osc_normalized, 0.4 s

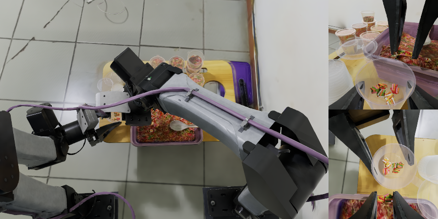R 243 87 110, -3 44 -90, 100 6 0, 17. L 249 130 75, 40 -90 -15, -92 -40 1, 44. Camera 60 1 727, 30 -3 -95, -4 -100 2

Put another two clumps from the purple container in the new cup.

[-0.010, 0.040, -0.061, -0.025, 0.048, -0.038, 0.73, 0.000, 0.000, 0.000, 0.000, 0.000, 0.000, 0.04]
